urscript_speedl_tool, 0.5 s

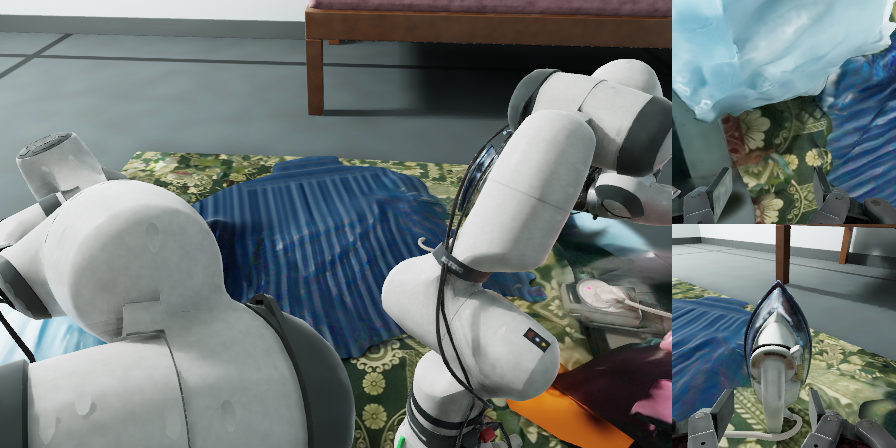R 504 705 1057, -51 38 77, 84 -1 55, 66. L -297 636 555, 17 98 6, 24 -10 96, 70. Camera 889, 0 61 79, 100 0 0

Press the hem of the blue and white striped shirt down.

speedl(in_tool([0.023, -0.002, -0.028, 0.00, -0.11, -0.01]), a=5) # right
rq_move(67) # right
speedl(in_tool([0.000, 0.000, 0.000, 0.00, 0.00, 0.00]), a=5) # left
rq_move(55) # left
